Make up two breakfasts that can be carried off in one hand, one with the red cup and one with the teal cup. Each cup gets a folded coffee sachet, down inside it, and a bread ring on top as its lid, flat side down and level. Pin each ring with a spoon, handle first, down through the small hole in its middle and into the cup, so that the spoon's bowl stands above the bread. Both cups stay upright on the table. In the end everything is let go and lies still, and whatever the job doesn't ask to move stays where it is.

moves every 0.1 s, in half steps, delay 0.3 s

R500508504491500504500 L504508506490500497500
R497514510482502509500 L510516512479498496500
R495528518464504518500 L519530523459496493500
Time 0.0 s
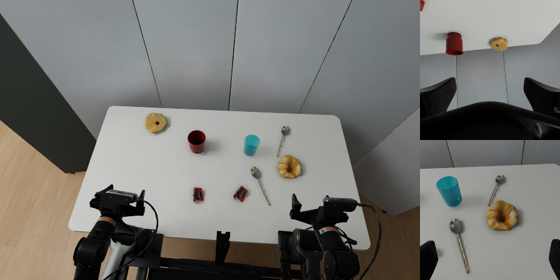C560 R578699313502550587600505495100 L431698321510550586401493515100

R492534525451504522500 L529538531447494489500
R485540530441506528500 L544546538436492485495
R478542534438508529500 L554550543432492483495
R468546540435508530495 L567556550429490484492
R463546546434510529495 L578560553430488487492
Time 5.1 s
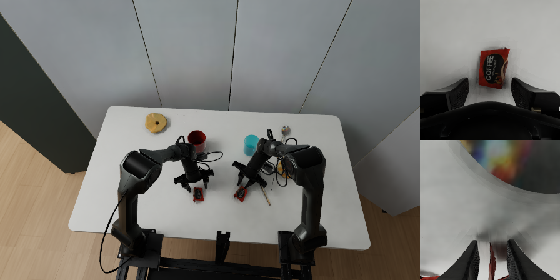C560 R531761346465586463579506439024 L485760344516594470402510480063

R500502496503500499492 L500500500502500501492
R499502497501500498493 L500498500500500500492
R500502500502500501495 L500498500500500500492
R499502502500500500495 L499498502500500500492
R502502501500500500495 L499498502500500500492
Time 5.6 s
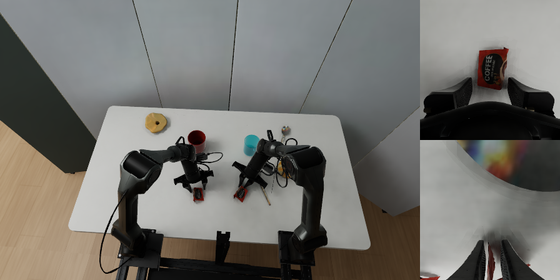C560 R531761346465586464579506439012 L485761344516594471402511482051

L500498500500500500492
L499498502500500500492
L500498500500500500492
L500498500500500500495
L500500500500500500495
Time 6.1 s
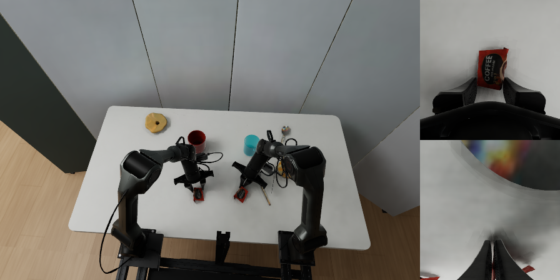C560 R531761346465587464579507439002 L485761344516594471402511482038

L500500500500500500506
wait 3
R500482500 L499480502
R499462502 L499460502
R502440514514498503500 L501442521510498503500
R502422530528496507500 L501434538519496507500
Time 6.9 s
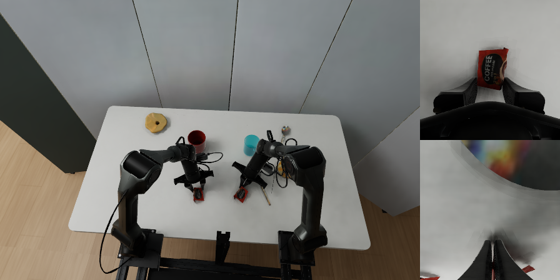C560 R531761346465587464579507439002 L485761344516594471402511482037

R507416548546494510500 L499424569537494512500
R510416559557492511500 L498416591548492516500
R513414572566492511500 L496406608560490519500
R514410579571492511500 L496400614564488519500
R515406582571492510500 L494400618570486518500
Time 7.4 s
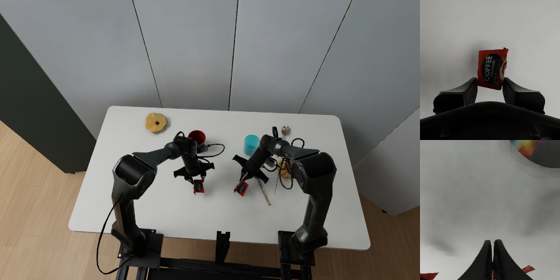C560 R531750351462590478579520443002 L485749352513598484402510481037

R514404583572492508500 L493400620571484516500
R512404587573492506500 L495408625573484515500
R513402590575494502500 L496414631574486513500
R514406592575496498500 L498436627570488513500
R514408597575498493500 L499458621561490513500
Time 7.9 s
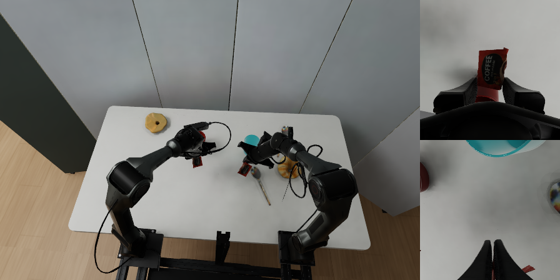C560 R534733366456588519581548465002 L483731374498596528403505477037

R515424593571502484500 L503484596546494512500
R515434589569504479500 L505498574534498508500
R517456572557508471500 L507500544521500504500
R518476556549512466500 L508498524511502501500
R523498534533514461500 L509494513
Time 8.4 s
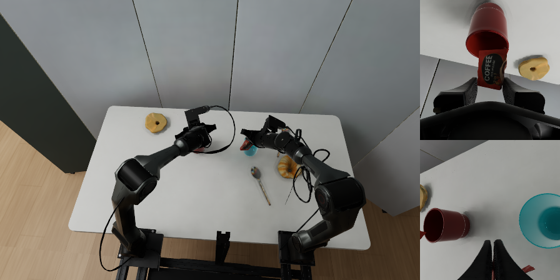C560 R536719385458571557584554494002 L481722397484576564404504471037

R527510518526514457500 L508494511
R527512505517512462500 L507496508
R524512497509512469500 L507498508
R513504497505506482500 L505498507
R505496498505502491500 L504498505
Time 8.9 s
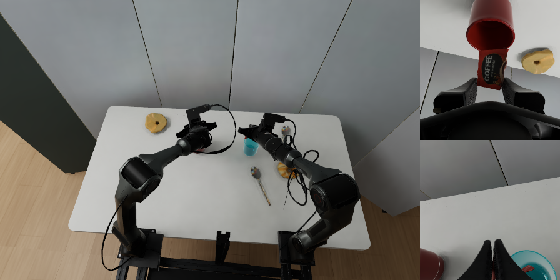C560 R540717394479559578595532501002 L482722400483572568404505471037

R500494500
R498492499
R497492501
R496492500
R497492501
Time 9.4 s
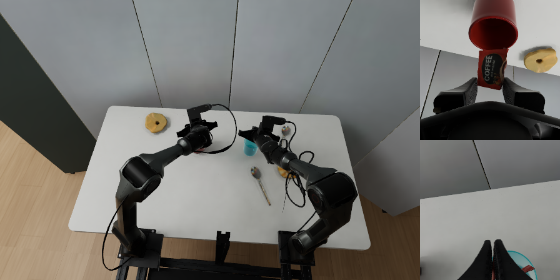C560 R543719393489559580597523497002 L482722401484571569404505472037

R498494499
R500494500
R500496500
R500496500
R500496500
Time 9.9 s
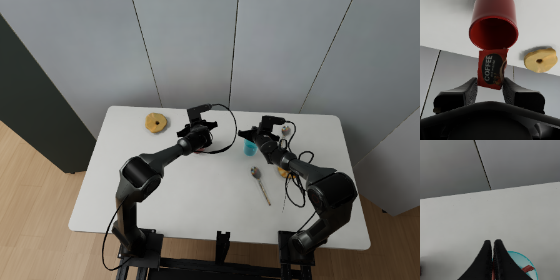C560 R542719393488558580597522498002 L482722401484571569404505472037

hold
hold
hold
hold
hold
